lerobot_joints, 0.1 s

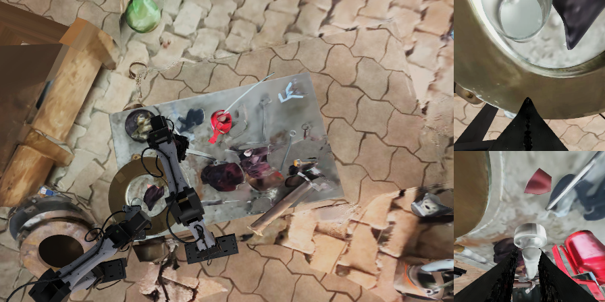R joints 9 123 107 -79 15 -53, 396 -207 104, -4 -27 -96, 89 -45 9, 29. L joints -56 83 44 -47 -6 -47, 143 44 36, 12 -1 -99, -18 -98 -2, 0. Camera 117 -317 1457, 18 -4 -98, -21 -98 0
{"right_j1.pos": 9.4, "right_j2.pos": 122.5, "right_j3.pos": 107.2, "right_j4.pos": -79.0, "right_j5.pos": 15.2, "right_j6.pos": -52.9, "right_grip.pos": 31, "left_j1.pos": -56.4, "left_j2.pos": 83.4, "left_j3.pos": 44.2, "left_j4.pos": -46.6, "left_j5.pos": -5.7, "left_j6.pos": -46.6, "left_grip.pos": 0}

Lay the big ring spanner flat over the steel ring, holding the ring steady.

{"right_j1.pos": 14.5, "right_j2.pos": 125.6, "right_j3.pos": 110.8, "right_j4.pos": -85.5, "right_j5.pos": 12.0, "right_j6.pos": -36.1, "right_grip.pos": 0, "left_j1.pos": -56.4, "left_j2.pos": 84.9, "left_j3.pos": 42.0, "left_j4.pos": -41.4, "left_j5.pos": -6.1, "left_j6.pos": -46.6, "left_grip.pos": 0}
